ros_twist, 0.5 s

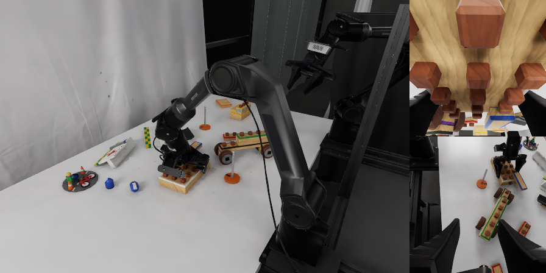R 142 -96 262, 20 68 -70, 98 -18 11, 49. L 381 174 24, 7 -50 -86, 99 12 1, 98. Camera -47 715 497, 50 -73 -47, -83 -56 0

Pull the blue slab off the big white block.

right_twist: {linear: {x: 0.000, y: 0.000, z: 0.000}, angular: {x: 0.00, y: 0.00, z: 0.00}}
right_gripper: {position: 0.049}
left_twist: {linear: {x: -0.001, y: 0.000, z: 0.000}, angular: {x: 0.00, y: 0.00, z: 0.00}}
left_gripper: {position: 0.055}
